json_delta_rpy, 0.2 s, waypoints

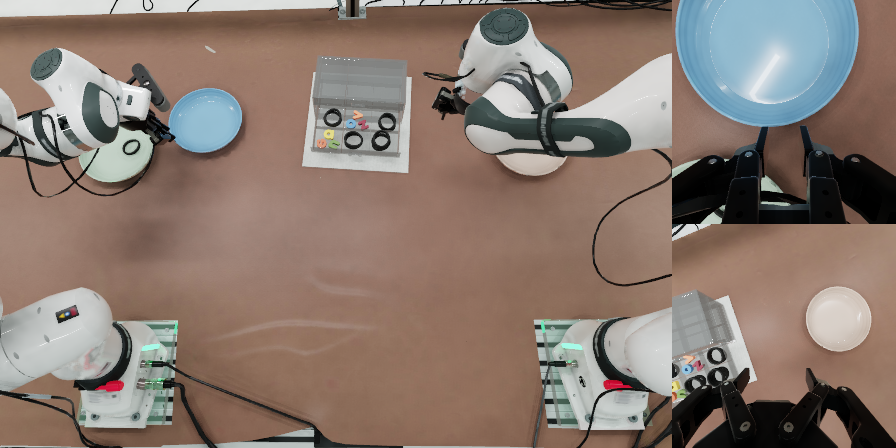R 492 -245 169, 15 -8 -99, -43 -90 1, 88. L 531 475 87, 17 -21 -96, -83 -56 -2, 28. Camera -44 20 1046, 32 3 -95, 0 -100 -3

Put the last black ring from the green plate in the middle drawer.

{"right": {"position": {"x": 0.1, "y": 0.2, "z": 0.0}}, "left": {"position": {"x": -11.4, "y": 46.3, "z": -10.9}, "rotation": {"roll": -0.4, "pitch": 1.0, "yaw": -3.6}}}
